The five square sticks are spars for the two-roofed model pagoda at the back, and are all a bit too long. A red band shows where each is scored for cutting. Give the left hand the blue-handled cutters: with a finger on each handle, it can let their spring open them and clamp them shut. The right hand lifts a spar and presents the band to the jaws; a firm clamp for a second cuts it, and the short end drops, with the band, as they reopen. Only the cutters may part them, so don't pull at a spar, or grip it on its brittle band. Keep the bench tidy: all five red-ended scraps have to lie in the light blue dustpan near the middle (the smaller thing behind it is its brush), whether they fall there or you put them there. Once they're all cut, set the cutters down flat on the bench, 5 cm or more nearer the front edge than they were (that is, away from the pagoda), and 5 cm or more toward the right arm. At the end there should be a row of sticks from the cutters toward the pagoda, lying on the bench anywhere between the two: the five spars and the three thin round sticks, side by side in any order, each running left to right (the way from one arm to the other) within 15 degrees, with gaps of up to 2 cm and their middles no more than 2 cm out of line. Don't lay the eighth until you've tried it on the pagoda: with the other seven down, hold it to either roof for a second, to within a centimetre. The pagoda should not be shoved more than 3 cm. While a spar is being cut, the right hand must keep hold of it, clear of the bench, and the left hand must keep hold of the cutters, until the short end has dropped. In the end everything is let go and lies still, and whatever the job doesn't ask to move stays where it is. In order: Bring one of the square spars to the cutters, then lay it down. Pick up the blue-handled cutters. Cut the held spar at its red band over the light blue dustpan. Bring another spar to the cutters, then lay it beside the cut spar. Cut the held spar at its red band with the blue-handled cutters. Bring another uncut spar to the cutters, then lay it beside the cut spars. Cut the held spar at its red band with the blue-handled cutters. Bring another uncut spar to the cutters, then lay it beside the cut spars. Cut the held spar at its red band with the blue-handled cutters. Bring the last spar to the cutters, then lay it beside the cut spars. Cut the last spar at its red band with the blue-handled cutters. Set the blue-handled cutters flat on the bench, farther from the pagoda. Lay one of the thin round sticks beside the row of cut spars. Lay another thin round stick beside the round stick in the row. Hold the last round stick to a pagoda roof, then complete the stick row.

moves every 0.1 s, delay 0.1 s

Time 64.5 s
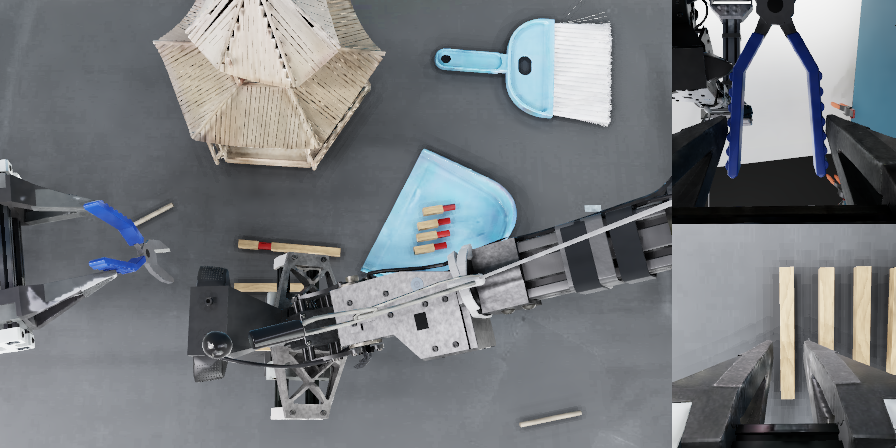C574 R481700274459591500500500600015 L451656291597514519481500598052

R515472546509504500508
R523489562512506499508
R524510561511506499510
R521522553510505499506
R513527530506502499506
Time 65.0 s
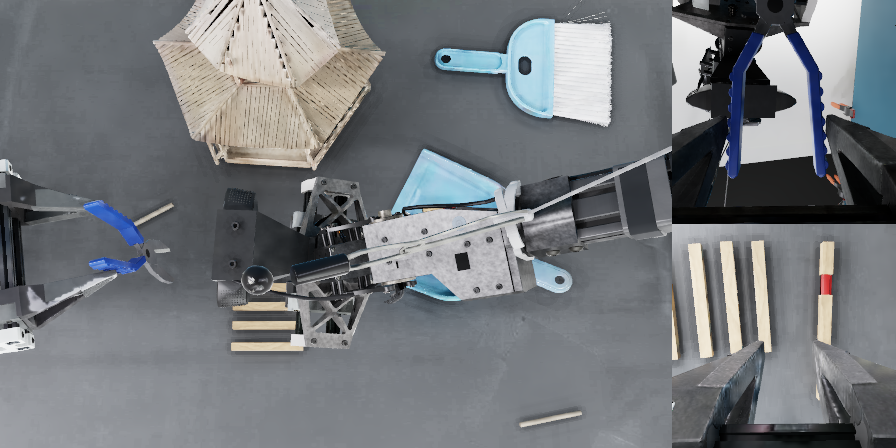C574 R488693294459590515507487599026 L451656291597514519481500598052

R507527512503500499500
R504521503
R505518500501499497500
R504514500500499497500
R505514500500500496500
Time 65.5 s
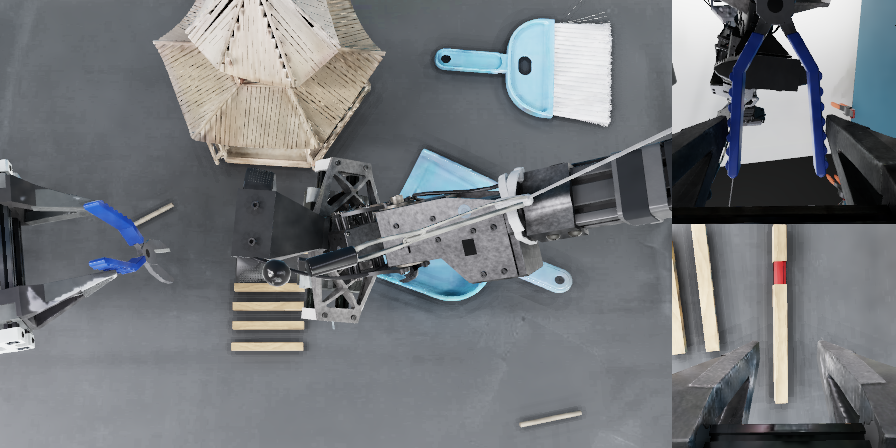C574 R489697300457588519509483598030 L451656291597514519481500598052

R505514500500500497500
R505513500500499497500
R503510500
R502506500
R501503500
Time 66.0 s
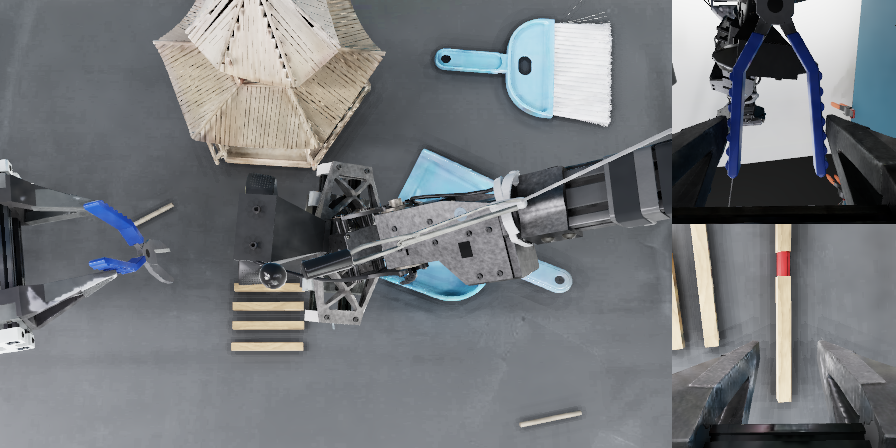C574 R490700300459589519508483598030 L451656291597514519481500598052

hold
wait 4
R501504501501501500493
R501507500501501500493
R501509500500501499495
R500507499
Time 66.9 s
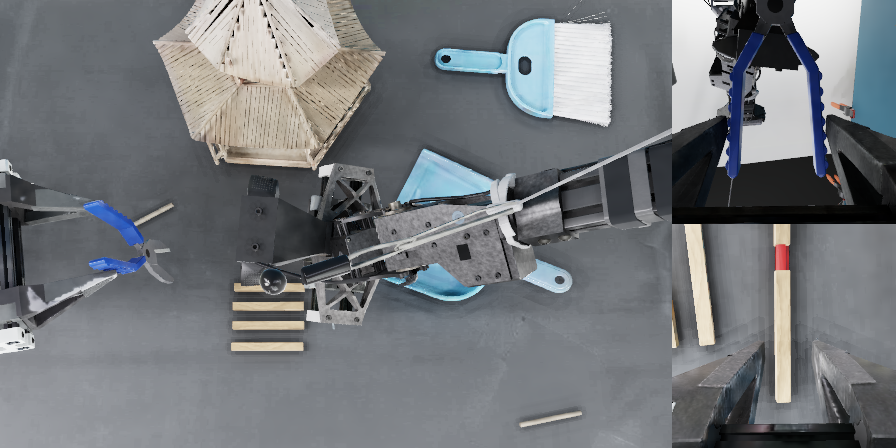C574 R490702300460590520509482598024 L451656291597514519481500598052

R500504499
hold
R498499499
hold
hold
hold
